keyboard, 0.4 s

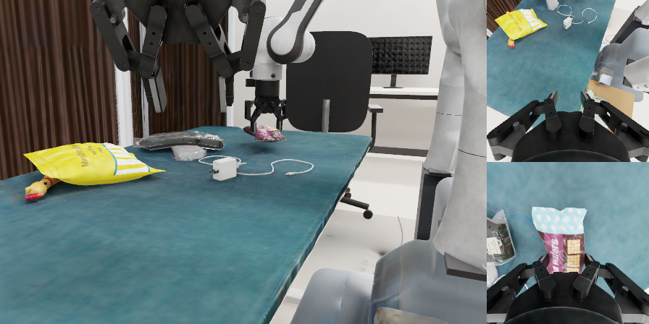R 73 186 1210, 0 100 2, 95 0 30, 73. L -49 22 365, 2 88 48, 100 -1 -3, 51. Camera 244, 0 23 97, 100 0 0

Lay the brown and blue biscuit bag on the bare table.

R> a1 r14 L> x1
